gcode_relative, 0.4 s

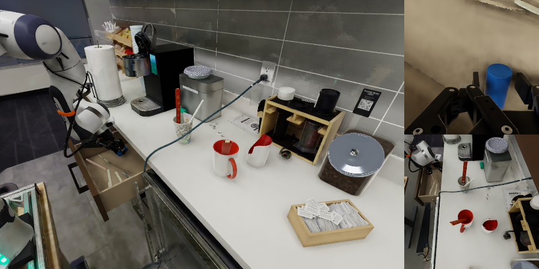R 426 359 43, 35 -11 -93, -48 83 -28, 48. Camera 245 -581 722, 52 65 -55, 78 -62 1

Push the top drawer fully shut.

G91 G1 X0.2 Y-0.2 Z-0.1 A0.0 B0.0 C0.0 S47.9
